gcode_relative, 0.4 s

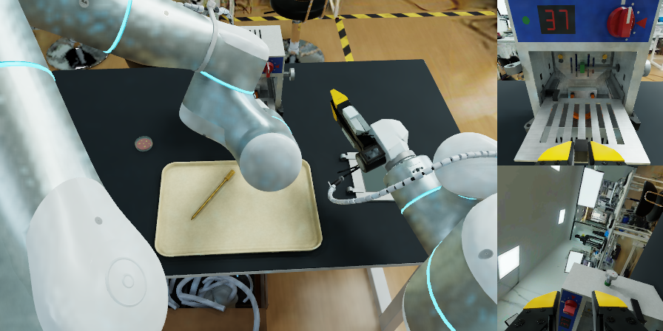R 763 -195 217, 92 35 16, 23 -19 -95, 32. L 790 -11 119, 85 4 -52, 4 -100 0, 12. Camera 76 26 857, 62 -3 -79, -4 -100 1

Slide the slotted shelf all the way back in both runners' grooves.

T2 G91 G1 X5.4 Y-0.2 Z-0.2 A0.0 B0.0 C0.0 S0.0
